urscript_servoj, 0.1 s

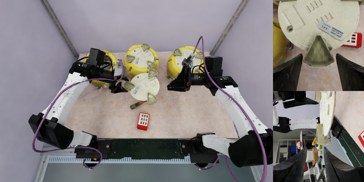R joints 5 69 60 -31 -71 38, 228 -118 306, 16 97 -20, 18 -23 -96, 29. L joints -18 82 82 -60 56 63, 262 93 270, 1 -87 -49, -99 5 -12, 60. Camera -109 19 852, 50 3 -87, 1 -100 -4
servoj([0.0902, 1.2119, 1.0462, -0.5408, -1.2438, 0.6613]) # right
rq_move(173) # right
servoj([-0.3150, 1.4225, 1.4242, -1.0449, 0.9727, 1.1040]) # left
rq_move(85) # left

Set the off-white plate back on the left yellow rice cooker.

servoj([0.1349, 1.1053, 1.1023, -0.7292, -1.1144, 0.6772]) # right
rq_move(171) # right
servoj([-0.3080, 1.3570, 1.4453, -0.9611, 0.7568, 0.8052]) # left
rq_move(201) # left
